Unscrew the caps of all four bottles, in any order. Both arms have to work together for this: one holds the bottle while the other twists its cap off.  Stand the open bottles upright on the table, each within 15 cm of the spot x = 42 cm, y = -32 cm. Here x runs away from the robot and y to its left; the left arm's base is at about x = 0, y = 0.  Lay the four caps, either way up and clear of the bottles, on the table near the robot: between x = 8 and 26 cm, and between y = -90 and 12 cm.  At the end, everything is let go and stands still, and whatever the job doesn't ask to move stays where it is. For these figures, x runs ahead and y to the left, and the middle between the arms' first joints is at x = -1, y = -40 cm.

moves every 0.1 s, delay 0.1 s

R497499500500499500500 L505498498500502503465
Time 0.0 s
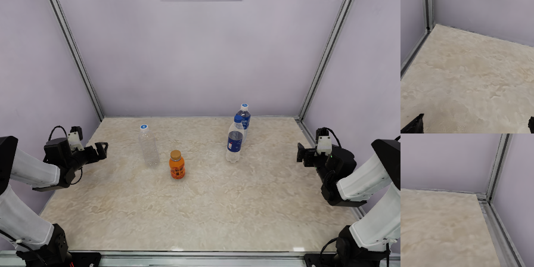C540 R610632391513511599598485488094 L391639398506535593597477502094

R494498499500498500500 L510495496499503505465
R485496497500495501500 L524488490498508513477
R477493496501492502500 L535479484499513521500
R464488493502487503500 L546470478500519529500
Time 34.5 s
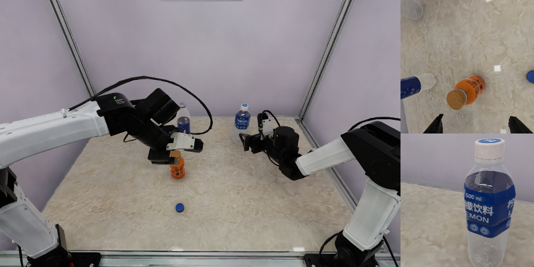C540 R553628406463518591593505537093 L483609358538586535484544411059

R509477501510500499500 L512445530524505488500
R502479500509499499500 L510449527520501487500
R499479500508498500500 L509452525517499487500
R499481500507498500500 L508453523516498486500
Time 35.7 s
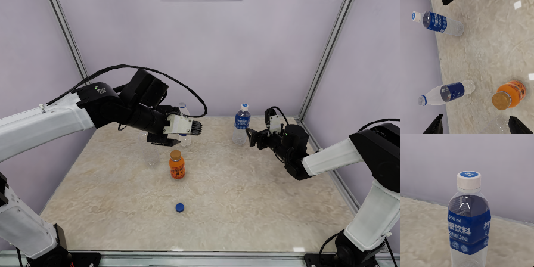C540 R557621406464509593593500537093 L486593366549571551483565425059

R500502501 L504505501
R500502501 L503506500
R501502501 L502507500
R500502500 L501507499
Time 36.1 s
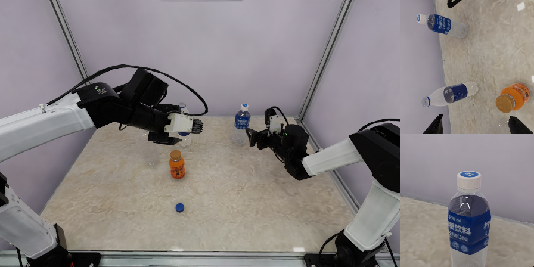C540 R557621406464509593593500537093 L487593366550570552484566426059

R500502500 L501505499
R500502500 L500502498
R500502500 L500501498
R500502500 L500501498
R500502500 L500501498
L500501499
R500502500 L500501498
R500502500
R500502500
hold
R498505504
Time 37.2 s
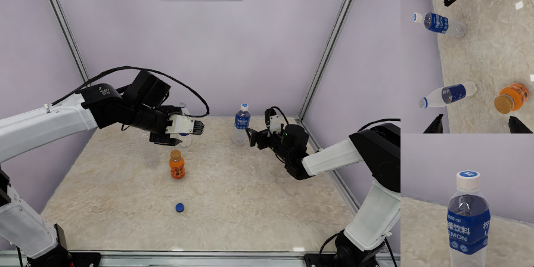C540 R557622406464509593593500536093 L487594367549571551483565426059

R497509507
R493520518
R490528528499500500500
R486531537
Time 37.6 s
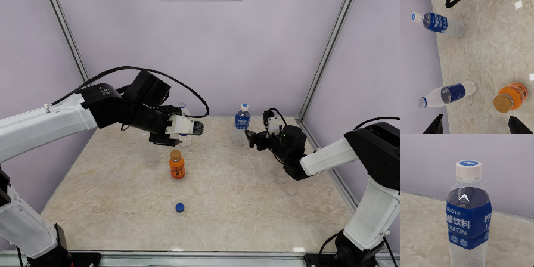C540 R556626408464512592593500536093 L487594366548571551483564425059

R486529539504501502500
R484520543506501503500
R483513546507501503500
R485502542506501503500
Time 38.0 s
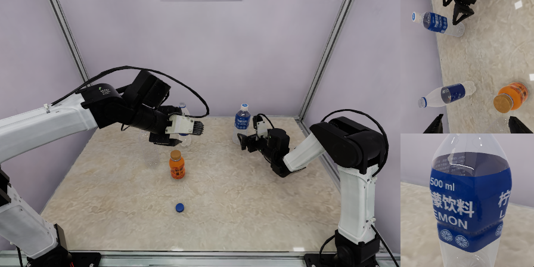C540 R552640420464515592593500536093 L487594366548571551483564425059

R487496536506501503500
R492497524504501502500
R494502517
R498507510
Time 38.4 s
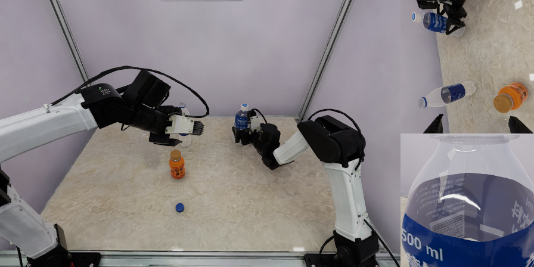C540 R548638430464509593593500536093 L487594366548571551483564425059

R499507506
R500507504
R500506504
R500506504
R500506504
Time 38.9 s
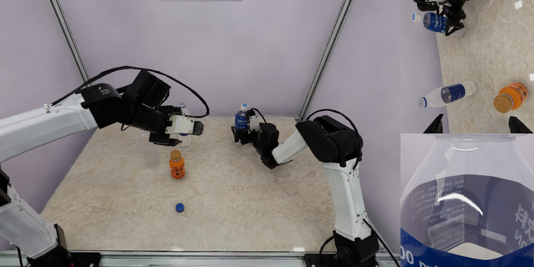C540 R547639431464509593593500536093 L487594366548571551483564425059

R500506503
R500504501
hold
hold
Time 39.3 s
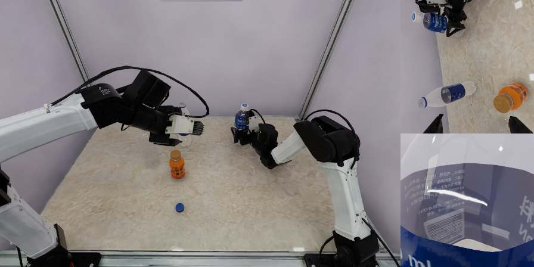C540 R547641432464510593593500536093 L487594366548571551483564425059

hold
hold
R500499500500500500461
R500499500500500500461
R500499500500500500474
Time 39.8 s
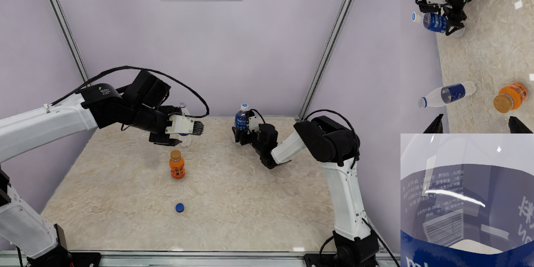C540 R547641432464510593593500536080 L487594366548571551483564425059

R500498500500500500491
R500498500500500500491
R500498500500500500491
R499493500 L500500501
R499487499501499500490 L501500502
R491477492502497495490 L503501503
R483468485504494491490 L505502504
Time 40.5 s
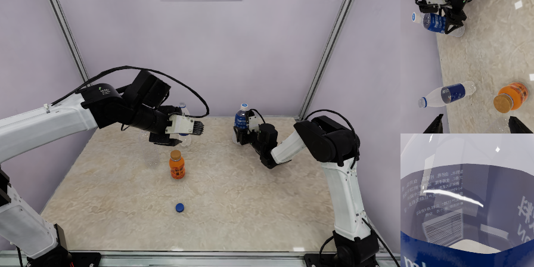C540 R547641432464510593593500536064 L487594367548571551483565426059

R467467470509488482490 L508505507
R453468457515483475490 L510509510
R441478445519479469490 L512511512
R436486441521476466490 L512511513
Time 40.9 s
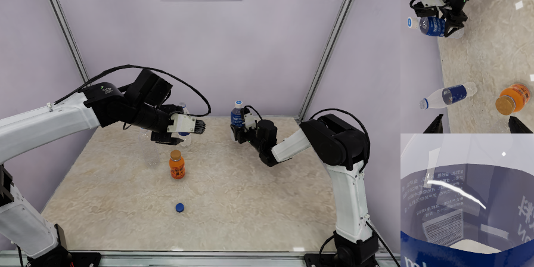C540 R539634426458510590589485543064 L488594368548571551483564425059

R439487441524476466490 L512507514
R443483442527476468490 L511504514
R452480449527479473490 L509503513
R459479455526481478490 L508503512
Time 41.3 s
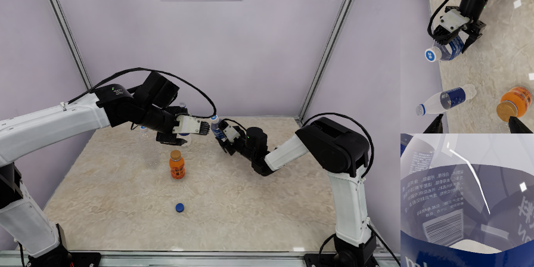C540 R521635410442513580567452557064 L491597370548572550482564425059

R472480467521486485490 L506503511
R481480475517489490490 L505502510
R489480483513492495490 L504502509
R494479487510494498490 L503501509
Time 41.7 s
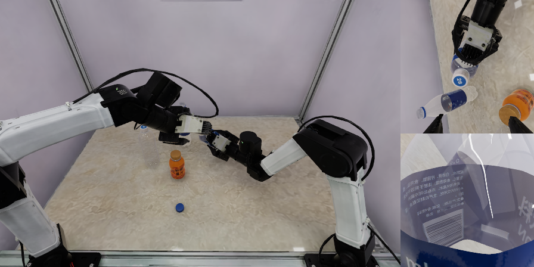C540 R512635403434513574551435557064 L492597371548572550482564425059

R496480489508496500490 L502502508
R496480489507496501490 L502502508
R497480489507496502490 L501502507
R497481489506496502490 L501502504
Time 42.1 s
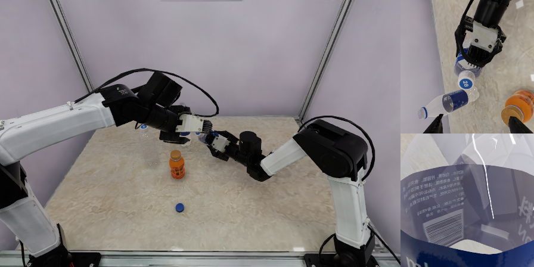C540 R511634402433513573547432555064 L492597372548571551483565426059

R497481491506497502490 L501501501
R497486495504498502490
R498494497
R500502499
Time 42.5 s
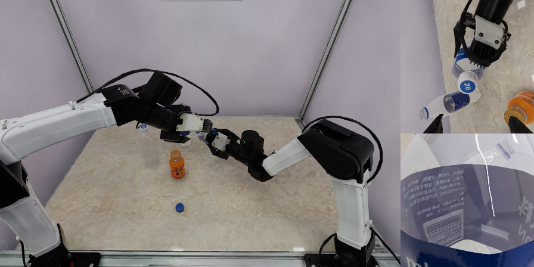C540 R510628400431508572547429553064 L493597373548571551484565426059

R501505500
R501505501
R500504501
R500504501
R500504501
R500504501
R500504501
R500504501
R500504501
R500504501 L502505503
R500504501 L504508506
R500503501 L508516513
R500503501 L513523521499499500500
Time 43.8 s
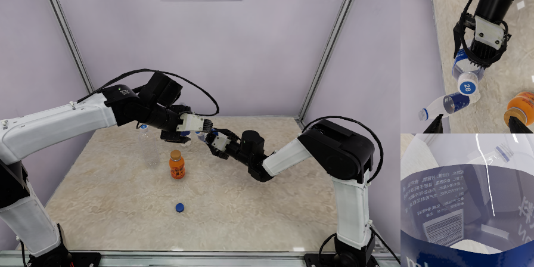C540 R510628400431507572547429553064 L493597373549571551483565426059

R500503501 L515527526
R500503501 L516528528500498499500
L515519523
L513510519502499497500
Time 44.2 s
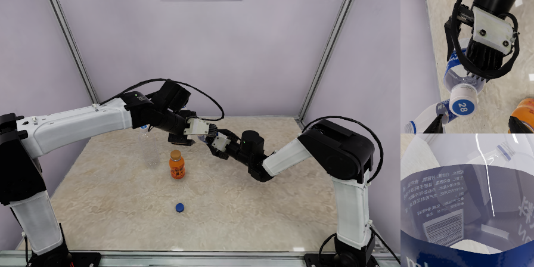C540 R510629400431508572547429553064 L496606379546573550483563424059

L509502512502500497500
L506498508502500498500
L504495506
L503495505
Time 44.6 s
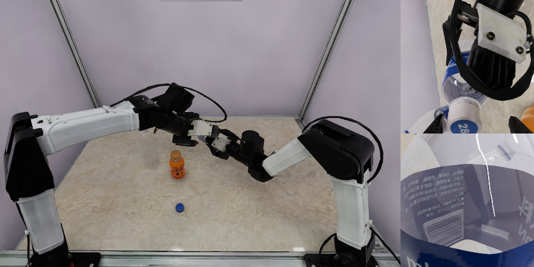C540 R510629400431508572547429553064 L499610382547573550484563424059

L503495505
L503495505
L503495504
L502496503
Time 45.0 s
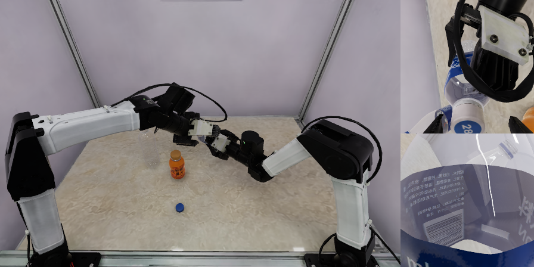C540 R510630400431508572547429553064 L499610383547572551484563424059

L501497502
R500498500
hold
hold
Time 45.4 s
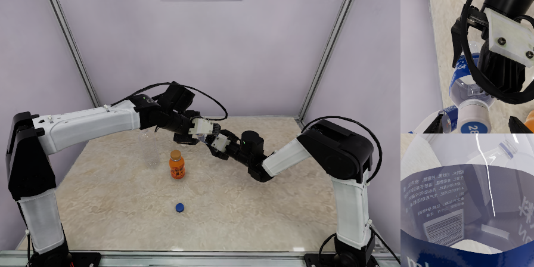C540 R510630400431508572547430554064 L500609383548571551485564425059

hold
hold
L499501499500500500460
L499500499500500500460
L499501499500500500474
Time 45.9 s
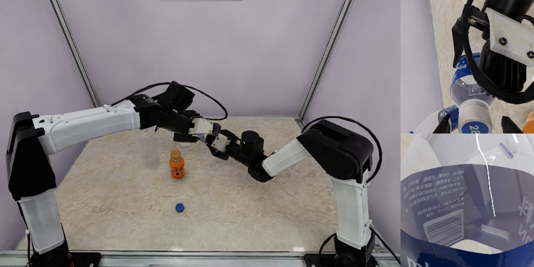C540 R510630400431508571547430554064 L500609383548571552485565425037

L499501499500500500491
L499501499500500500491
L499501499500500500491
hold
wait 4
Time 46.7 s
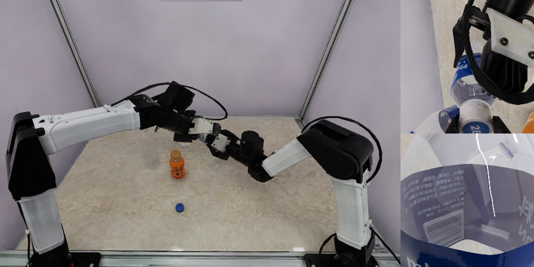C540 R510630400431509572547430554064 L500609384548571552485565425029

R500498500
R500497500
R500497500 L499500498
R500497500 L499500498
R500497500 L499500498489485488490
R500497500 L499499498479470476490
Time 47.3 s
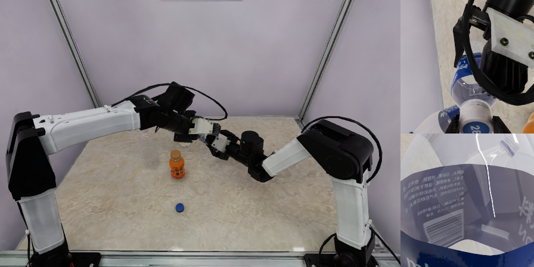C540 R511630400431509572547430554064 L500609384548571552485565425029

R500497500 L499499498469456466490
R500496500 L499499498464448459490
R500497500 L499498498461444456490
R500496501 L499498498460442455490
